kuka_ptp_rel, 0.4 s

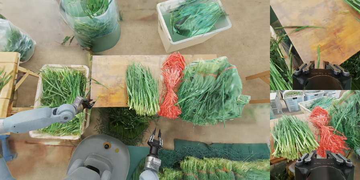R joints -78 23 38 134 91 -33 47, 472 -321 659, 79 -1 -61, -1 -100 0, 26. L joints -35 -36 85 -108 -131 30 -47, 491 195 525, 33 -8 -94, -23 -97 0, 26. Camera 544 -134 1495, 15 5 -99, 35 -94 0

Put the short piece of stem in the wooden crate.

R: GRIP(26.2)
L: PTP_REL {A1 0.38, A2 -0.60, A3 0.27, A4 0.77, A5 0.41, A6 -0.37, A7 0.61}
L: GRIP(25.6)
